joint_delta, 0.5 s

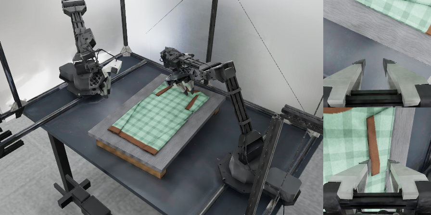R joints -16 35 -25 -18 105 66, 166 -69 143, 16 -49 -86, 13 -85 51, 27. L joints -31 -12 31 19 65 -69, -110 183 172, 17 -23 -96, -86 -51 -3, 28. Camera -827 -729 989, 60 50 -62, 64 -77 0

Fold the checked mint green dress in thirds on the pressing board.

R584355670518366454502 L360563498568401496501
